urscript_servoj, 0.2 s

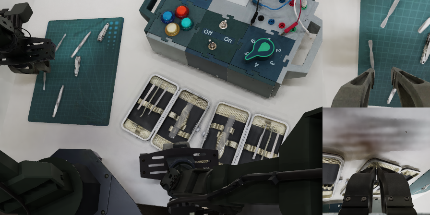R joints 87 31 31 -71 28 -33, 112 107 16, 43 26 -86, -13 97 22, 0. L joints 27 20 34 0 37 22, 295 442 46, -3 0 -100, 8 -100 0, 22. Camera -4 -1 712, 28 19 -94, 5 -98 -18
servoj([1.5099, 0.5435, 0.5464, -1.2466, 0.4891, -0.5715]) # right
rq_move(255) # right
servoj([0.4691, 0.3459, 0.5911, -0.0074, 0.6391, 0.3921]) # left
rq_move(177) # left

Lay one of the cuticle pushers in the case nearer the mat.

servoj([1.5109, 0.5580, 0.5517, -1.2436, 0.4895, -0.5728]) # right
servoj([0.4923, 0.3650, 0.5748, -0.0217, 0.6217, 0.3911]) # left
rq_move(179) # left
